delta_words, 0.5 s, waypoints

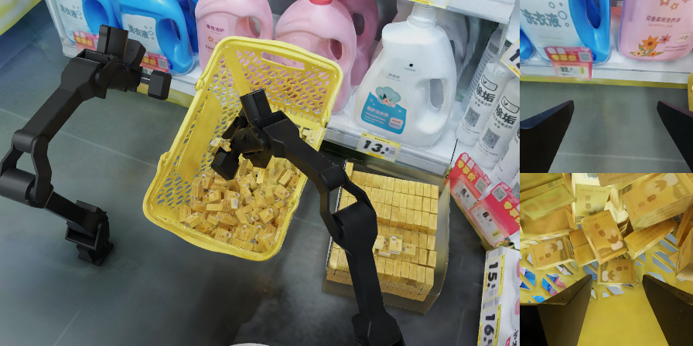R -98 895 812, -65 63 42, -40 18 -90, 52. L -276 787 932, 28 65 71, 93 0 -36, 86. Camera 1064, 0 78 63, 100 0 0

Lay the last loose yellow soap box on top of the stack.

R left 3 down 4 away 2 tipaway 0 close 20 L right 0
